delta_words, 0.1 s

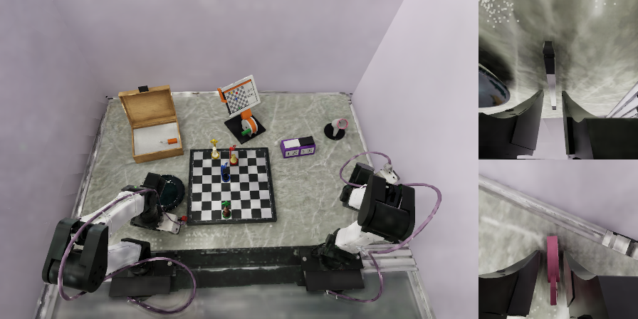R 510 934 426, 77 53 36, 43 0 -90, 34. L -326 940 314, -17 98 3, -20 -1 -98, 25. Camera 953, 2 86 52, 100 -2 0

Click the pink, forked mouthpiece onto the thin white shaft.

R right 0 tipaway 0 close 34 L right 0 tipaway 0 close 25
